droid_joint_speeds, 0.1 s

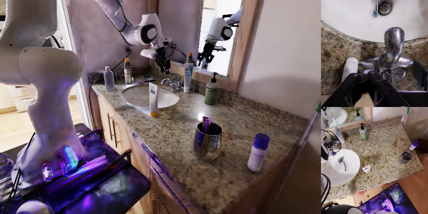R joints 43 24 -34 -112 10 151 19, 686 105 134, 33 -7 -94, 24 97 1, 55. Camera -87 -572 387, 66 61 -44, 68 -73 1

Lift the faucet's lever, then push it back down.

[-0.12, 0.08, 0.10, 0.09, 0.02, 0.00, -0.03, 0.38]
